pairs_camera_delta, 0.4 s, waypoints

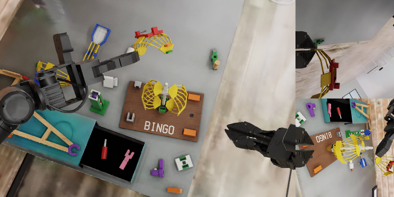R 230 89 851, -69 -21 69, 53 -80 29, 9. L -39 -117 868, 78 -34 52, 57 8 -82, 4. Camera 1013, 0 -33 -94

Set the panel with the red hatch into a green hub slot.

R: position x=+0 y=+0 z=+0 rotation rx=+0.1 ry=+0.1 rz=+0.1 grip=-1 | L: position x=+54 y=+46 z=-115 rotation rx=+2.1 ry=+17.7 rz=+5.0 grip=-4
